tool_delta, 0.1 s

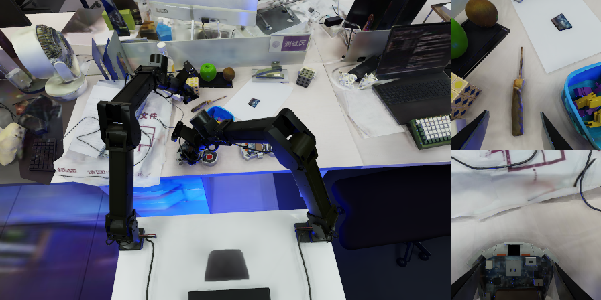R -168 789 488, -66 73 18, 26 -1 97, 72. L -146 728 721, 62 70 36, 51 -1 -86, 48. Camera 830, -2 85 52, 100 2 0

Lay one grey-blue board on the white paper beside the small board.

R504542450490496513460 L500500500500500500499
